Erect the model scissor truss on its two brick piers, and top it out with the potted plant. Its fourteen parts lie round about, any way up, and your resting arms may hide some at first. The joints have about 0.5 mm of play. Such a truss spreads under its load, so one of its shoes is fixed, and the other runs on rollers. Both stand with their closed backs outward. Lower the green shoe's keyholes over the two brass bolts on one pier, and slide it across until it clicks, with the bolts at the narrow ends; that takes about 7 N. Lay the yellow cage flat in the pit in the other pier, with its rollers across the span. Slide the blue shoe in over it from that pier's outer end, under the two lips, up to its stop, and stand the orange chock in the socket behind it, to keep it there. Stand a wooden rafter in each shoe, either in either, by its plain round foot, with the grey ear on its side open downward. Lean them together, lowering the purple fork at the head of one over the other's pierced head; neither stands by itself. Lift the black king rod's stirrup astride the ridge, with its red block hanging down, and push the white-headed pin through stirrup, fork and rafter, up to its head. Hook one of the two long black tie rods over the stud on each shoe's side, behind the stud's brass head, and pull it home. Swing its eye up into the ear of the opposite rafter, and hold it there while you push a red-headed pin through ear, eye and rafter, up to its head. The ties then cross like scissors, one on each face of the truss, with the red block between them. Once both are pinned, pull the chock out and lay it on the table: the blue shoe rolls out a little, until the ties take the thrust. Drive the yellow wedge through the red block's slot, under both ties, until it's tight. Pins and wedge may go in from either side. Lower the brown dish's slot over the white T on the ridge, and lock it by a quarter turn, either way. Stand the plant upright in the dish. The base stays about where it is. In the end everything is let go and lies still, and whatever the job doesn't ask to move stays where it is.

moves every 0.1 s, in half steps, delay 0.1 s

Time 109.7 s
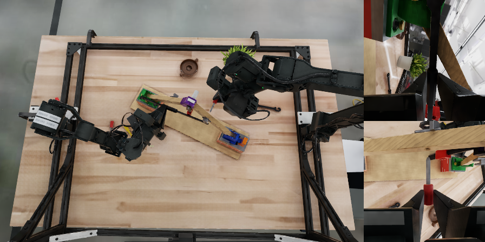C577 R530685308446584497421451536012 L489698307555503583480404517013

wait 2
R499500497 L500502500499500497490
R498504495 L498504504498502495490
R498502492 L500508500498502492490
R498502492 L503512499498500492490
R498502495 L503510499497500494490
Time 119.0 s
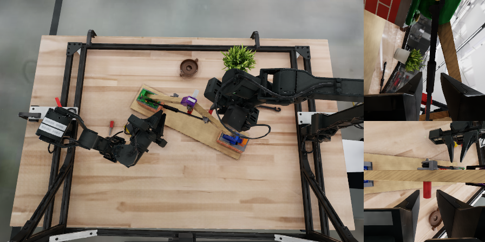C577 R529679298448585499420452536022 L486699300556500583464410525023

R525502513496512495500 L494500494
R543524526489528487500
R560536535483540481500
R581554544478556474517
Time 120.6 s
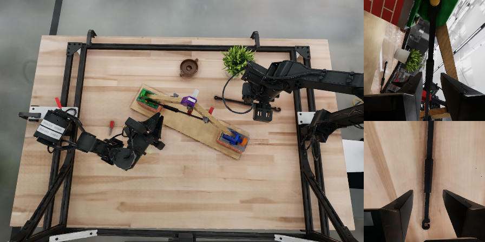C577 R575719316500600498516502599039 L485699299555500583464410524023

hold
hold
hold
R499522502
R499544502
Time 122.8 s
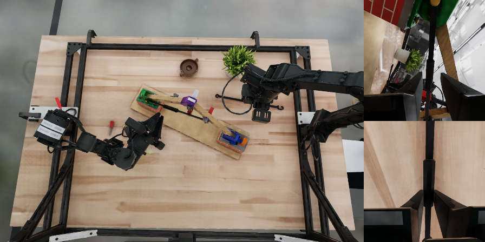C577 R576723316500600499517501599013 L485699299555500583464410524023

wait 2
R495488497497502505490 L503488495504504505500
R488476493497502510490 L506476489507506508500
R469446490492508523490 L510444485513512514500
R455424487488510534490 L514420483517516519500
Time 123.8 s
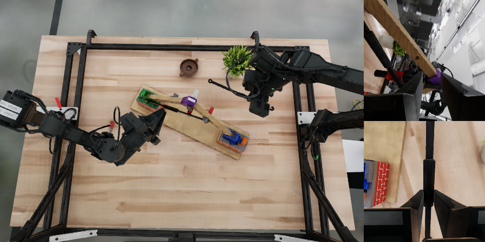C577 R558698315462592487526523594013 L491671298573494568486401506026

R417394530487504545490 L524380547565524522505
R417396535489500546490 L529392555577518526500
R414396540496492548490 L536420559583512532500
R415400543504488548490 L542442561583506536500
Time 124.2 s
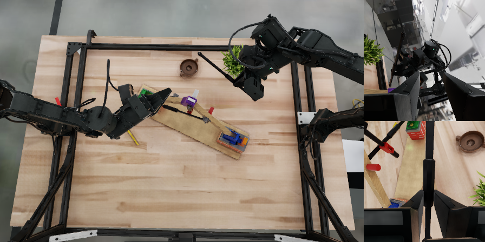C577 R541678322435574482517538591013 L497651308584480550502409459030

R419398540510482549490 L545460568582500538500
R421396537515478552490 L548470572582498538500
R433402527516476550490 L540472569573498533500
R446412520516476545490 L534472564566500529500
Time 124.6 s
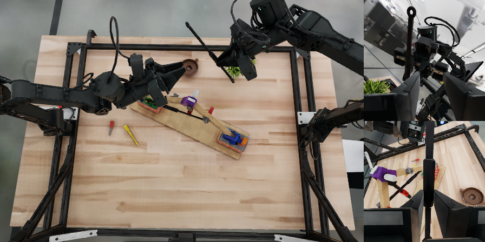C577 R525658330416549476492532595013 L507645322591480537521447418030

R464428512515480535490 L523468549553502520500
R475440504511484529490 L514462542542502514500
R487460502506490519490 L505470523527502508500
R493476501503494511490 L501478514518502505500
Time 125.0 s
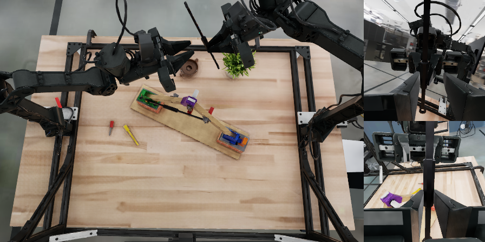C577 R519646332411533470475521595013 L510639330594480529524476406030

R497488501 L501492507506500501500
R497496501 L499496502
hold
hold
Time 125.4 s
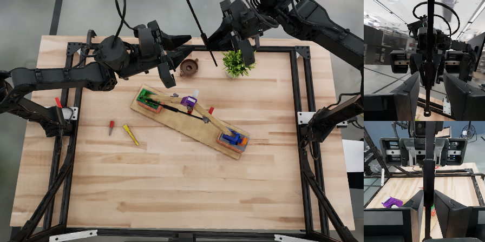C577 R518645332410532469475520595013 L510638331594480528524479405030

hold
hold
L507496504
L513496505
L515496506
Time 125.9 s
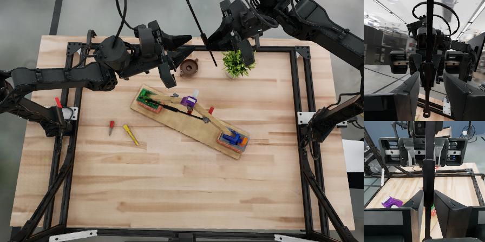C577 R518645332410532469475520595013 L511637331594480528524479405030

L515498506
L513498505
L511498506
L509498505
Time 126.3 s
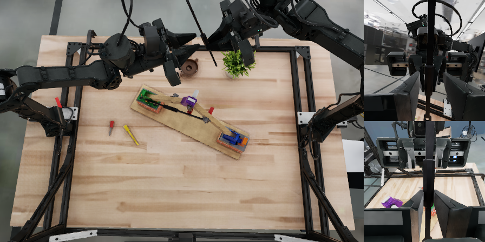C577 R518645332410532469475520595013 L514637332594480528524479405030

L510498503
L507500504
L508498502
L509498505
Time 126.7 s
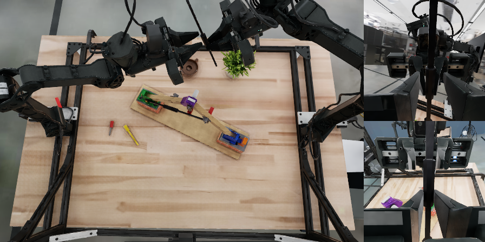C577 R518645332410532469475520595013 L515637333594480528524479405030

L509496505
L508498502
L508498502
L510498503
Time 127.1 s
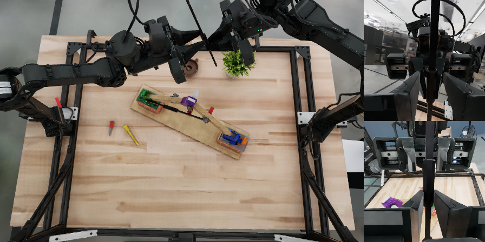C577 R518645332410532469475520595013 L517637334594480528524479405030

L507498504
L505498503501500498495
L506498501500502500495
L504498500500502500471
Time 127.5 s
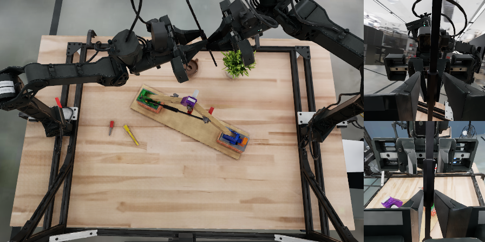C577 R518645332410532469475520595013 L518636334594480528524479405026

L502498501500500500474
L500500500500500500486
L500500500500500500488
L500500500500500500488
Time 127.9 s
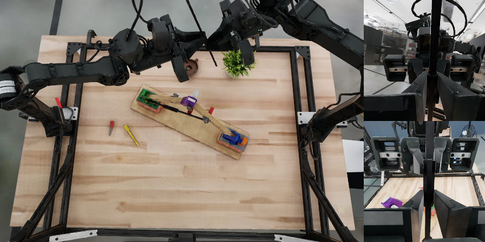C577 R518645332410532469475520595013 L518636334594480528523479405013

L500500500500500500488
R500498500500500500514
R502498501500500500512 L502500501
R504496500500500500510
R505498503
R523492508
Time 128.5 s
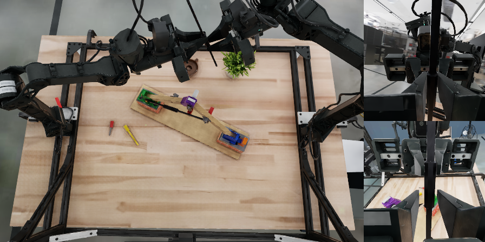C577 R519645332410532469475521595024 L519637334594480528524479405013

R539486512
R547484514
R547482514
R527492505505506496500
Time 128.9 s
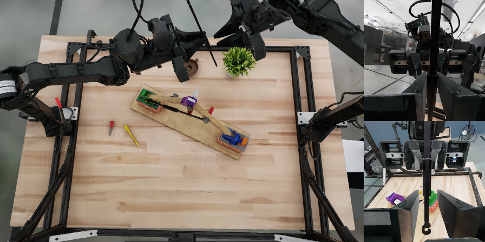C577 R527642335410532469475521595024 L519636334594480528524479405013

R509502496506510489500
R498506487512526482500
R499506486519540474500
R499500481521552475508
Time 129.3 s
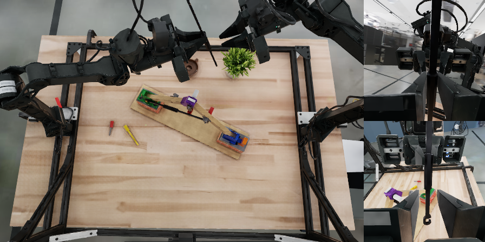C577 R528643333411544486492514599024 L519636334594480528524479405013

R500494484522558480508
R496494486520556488505
R493494492516552495500
R493498496512542500500
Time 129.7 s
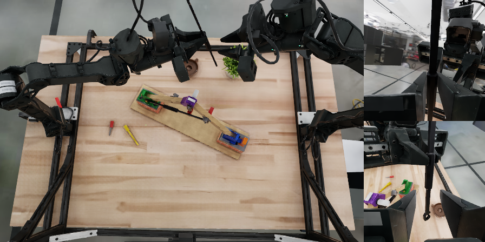C577 R527642330419553525528497596031 L519636334594480528524479405013

R494498499511534501500
R496498500507522504500
R498496504505514503500
R500498504502506501500
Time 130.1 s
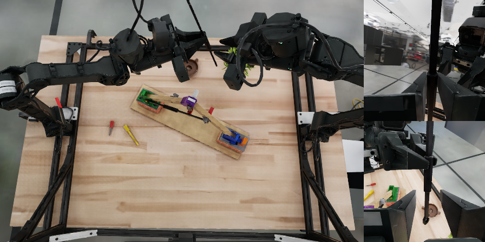C577 R526641329424550542544492589031 L519636334594480528524479405013

hold
hold
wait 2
R490506506
R480512512
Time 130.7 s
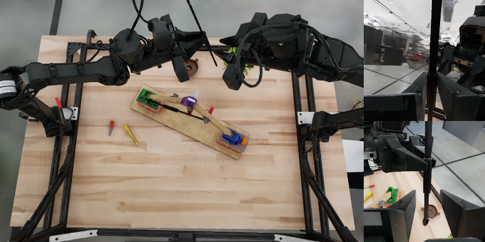C577 R525641330424550543545492589031 L519636334594480528524479405013

R479516514500502500500
R483512511
R491506504
R493504505
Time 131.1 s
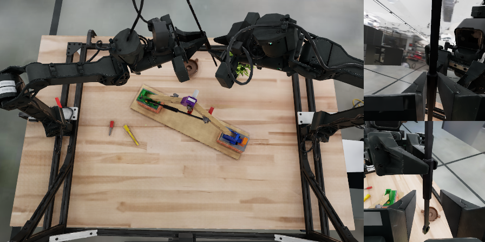C577 R522644332425549543545492589031 L519636334594480528524479405013

R493504505
R493506505
R493504505
R493506505
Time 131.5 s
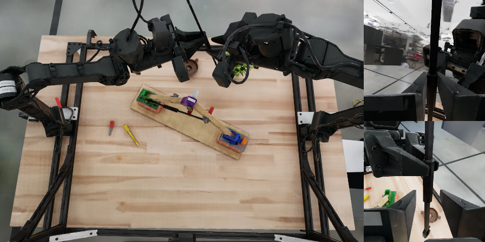C577 R520645333425549543546492589031 L519636334594480528524479405013

R495504502
R496502503502500501494
R496502503502500501494
R497504501500500500471
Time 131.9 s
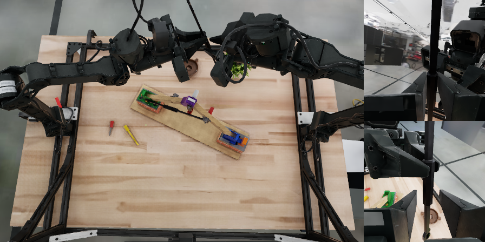C577 R519645333424549544546492589026 L519636334594480528524479405013

R497502501500500500474
R498502499500500500486
R500500500500500500488
R500502500500500500488
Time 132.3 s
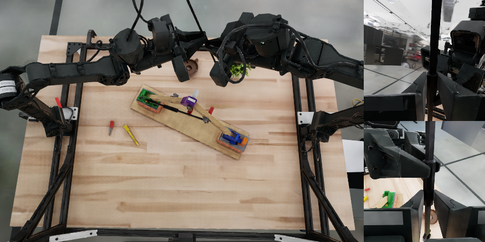C577 R519646334424549544546492589013 L519636334594480528524479405013

R500500500500500500488
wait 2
L498500499500500500514
L500500500500500500512
L496500498500500500510
L495500497
L476506494
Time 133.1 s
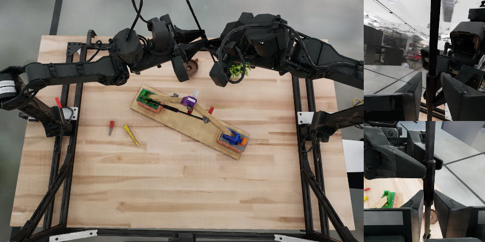C577 R519646334424549544546492589013 L518636334594480528524479405024

L458510489
L452514488
L453512486
L469520490505498507500
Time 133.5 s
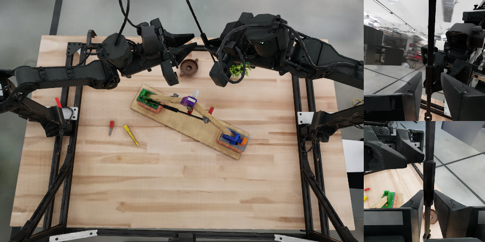C577 R519646334424549544546492589013 L509638332594480528524479405024

L484526491510498515500
L487548486524498531500
L479566480535498544500
L469584469549504556500
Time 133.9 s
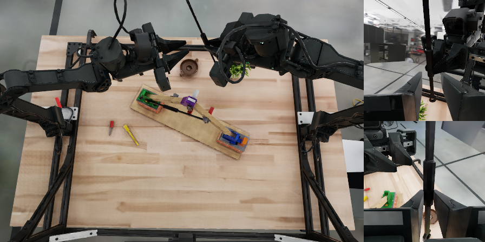C577 R519646334424549544546492589013 L505647329596494527527498404024

L464590462557510563500
L457590458560518565513
L451588457561522563513
L442590457560530560508
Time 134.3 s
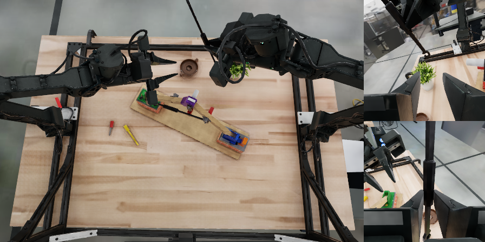C577 R519646334424549544546492589013 L496664321594527520506544410036

L438594455558536561500
L429598459552540560500
L421598457546544562500
L414600462540548561500
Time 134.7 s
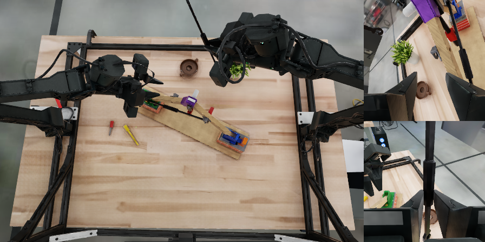C577 R519646334424549544546492589013 L481683313580559510460565436036

L408600464533548561500
L405598469523546558500
L403594470517546557500
L396592473510546558500
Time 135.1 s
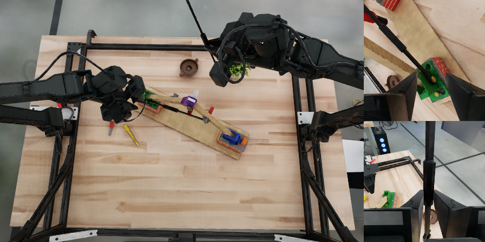C577 R519646334424549544546492589013 L462701306552586500419549467036

L394588474504546559500
L400572475500544555500
L409558475496544548500
L429540480493540537500
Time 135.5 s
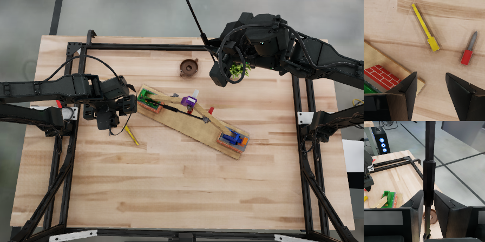C577 R519646334424549544546492589013 L442715301515598489401515497036

L442530485494534528500
L465516490495522518500
L479510493496514511500
L492502498498506504500
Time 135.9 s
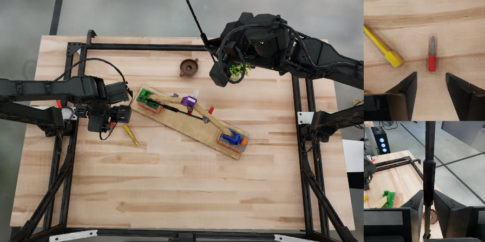C577 R519646334424549544546492589013 L434719299498599484401500514036

hold
hold
hold
hold
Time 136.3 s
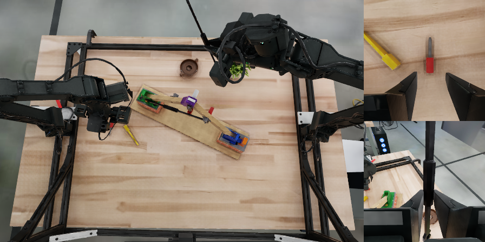C577 R519646334424549544546492589013 L434719299498599483401500516036

L499514497
L500524496
L500528496
L499526497500502500500
L498518499
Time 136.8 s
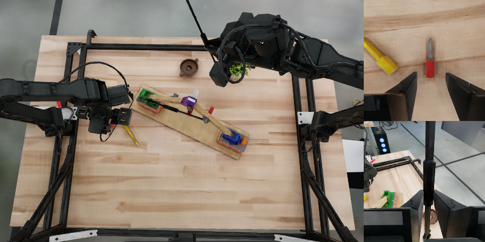C577 R519646334424549544546492589013 L434724298498599483401500516036

L499514497
L500516496
L499518497
L501512498
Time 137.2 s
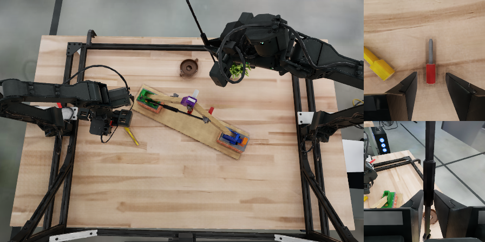C577 R519646334424549544546492589013 L434727297498599483401500516036

L501508498500500500487
L501508498500500500487
L498506499500500500468
L498502499500500500476
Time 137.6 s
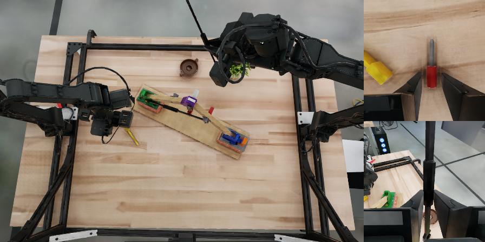C577 R519646334424549544546492589013 L434729297498599483401500516012

L500500500500500500488
L500500500500500500490
L500496500500500500490
L500492500500500500490
L502482501
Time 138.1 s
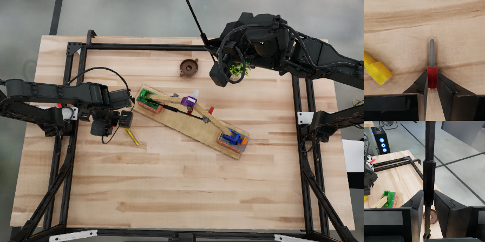C577 R519646334424549544546492589013 L434728297498599483401501516011

L500474500
L500470500
L502474501
L502486501
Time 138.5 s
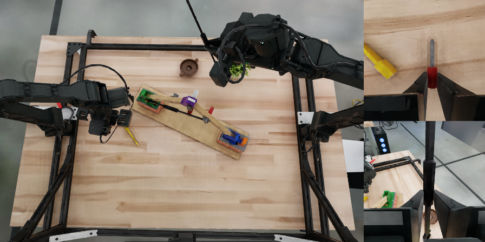C577 R519646334424549544546492589013 L434723297497599483401500516011

L502496501
hold
hold
R499514493496496495490 L510492503498502499490
R499526486491490491490 L519484506496502495490
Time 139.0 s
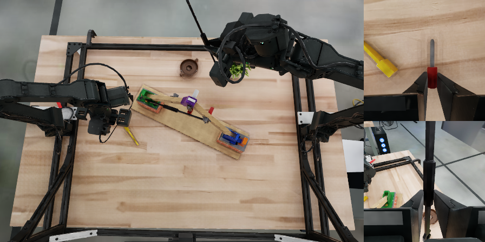C577 R519646333425550543545492589013 L434722297498599483401501516011

R507558470482480479490 L541464516492502489490
R519584458474474472490 L557450524488502484490
R529610447465468465490 L575430534486504476490
R532626445459466462490 L583420541484506471490
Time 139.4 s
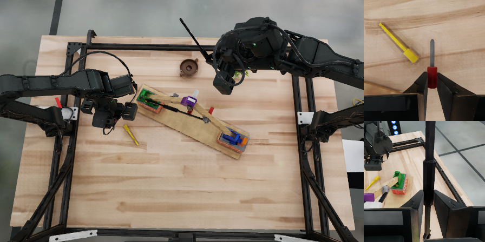C577 R522661325430568521530502595013 L445713302508597476402512517011

R532626442451466464490 L583412548484508466490
R528624436446466466490 L581410551483508464490
R521606432443470471490 L581412556483510461490
R515594426438472475490 L584416559484514459490
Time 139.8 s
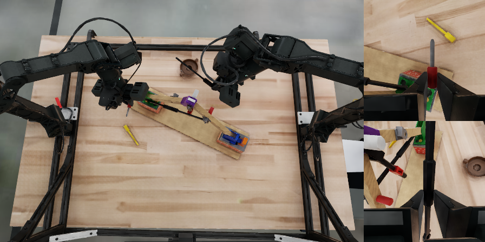C577 R529685313448583478512532594013 L462696312529588463409537519011

R510574428440478481490 L588432564483518456490
R508560431445484484490 L592446569481518455490
R505540441457490488490 L602472563482518454490
R501528448462494491490 L609490555483516452490
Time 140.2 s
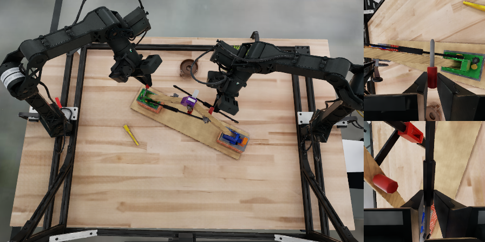C577 R531698299461573443508564576013 L481686325548571448427565522011

R500518466474498493490 L606502528487512457490
R501510478484498496490 L596502504493510462490
R500504491 L575492484497508471490
L556486476498506478490
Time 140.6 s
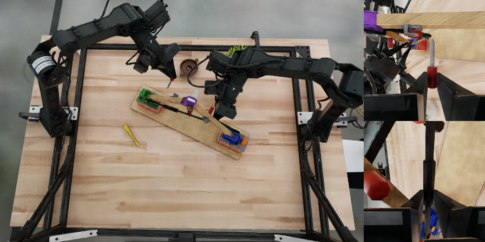C577 R531700293464566434509573568013 L500687327560553440449583522012

L533486481499502486490
L518490487500502491490
L507496495
L504498497
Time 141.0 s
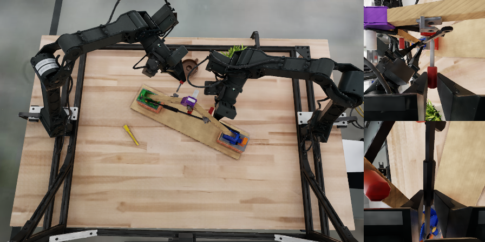C577 R531700293464566434509573568013 L505685324563548439455587522012

hold
hold
hold
R498502499502502501490 L499500497
R497504496504502505490 L497500494
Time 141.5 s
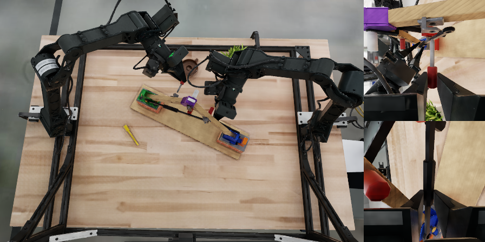C577 R531700293464566434509573568013 L505685324563548439455587522012

R496506498504502505490 L496500495
R497508501503500506490
R497508501503500506490
R498506499
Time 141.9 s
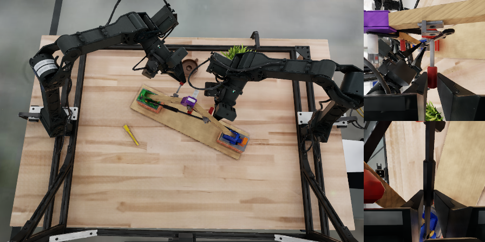C577 R530702293461566436507571570013 L505685323563548439455587522012

R497506501503500504490
R499508502503500504490
R499506502
hold
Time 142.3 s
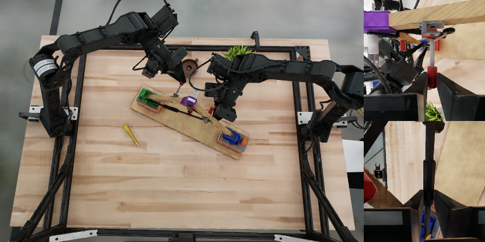C577 R530703293459566436505571570013 L505684323563548439455587522012

R500500500
R496498503
R494498503
R494498503
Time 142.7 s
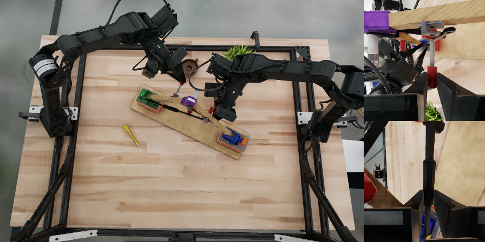C577 R529703293460566436505571570013 L505684323563548439455587522012

R494498503
R492496502
R497498501
R502500501
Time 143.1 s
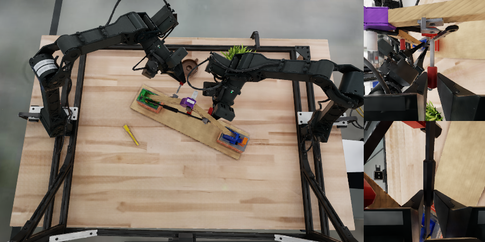C577 R528702294460566437505571570013 L505684323563548439455587522012

hold
hold
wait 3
R500498500501500503490
R501494498503500506490
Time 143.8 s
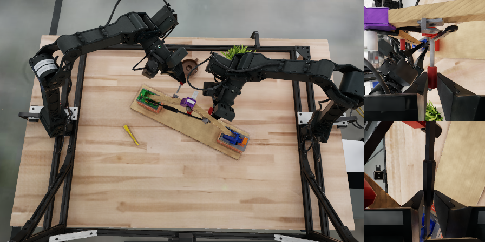C577 R528702294459566437505571571013 L505684323563548439455587522012

R503492499506500510490
R503490499507500513490
R503492499506500510490
R504492497504500509490
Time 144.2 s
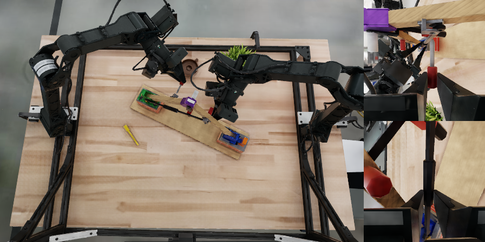C577 R529701294455565439500568573013 L505684323563548439455587522012

R501496498
R500500500500500500490
hold
hold
